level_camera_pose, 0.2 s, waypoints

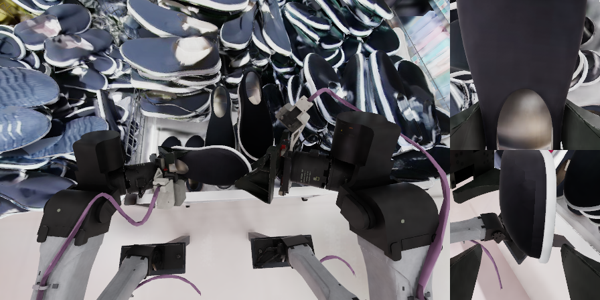R 58 385 93, -86 40 30, 50 62 60, 73. L -82 459 135, 87 39 30, 4 55 -83, 56. Camera 764, 2 94 35, 100 -3 0
R514596273414540530550562560073 L479615284587539530504555417056

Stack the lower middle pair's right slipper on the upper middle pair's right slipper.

R511599275415541532553565555074 L479615284587538531505556417042
